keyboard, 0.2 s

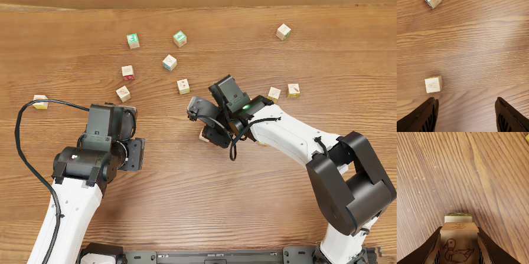R 29 856 297, -41 90 15, 39 2 92, 30. L -161 749 219, 6 91 41, 99 0 -14, 51. Camera 907, 0 95 32, 100 0 0

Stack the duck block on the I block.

R> x12
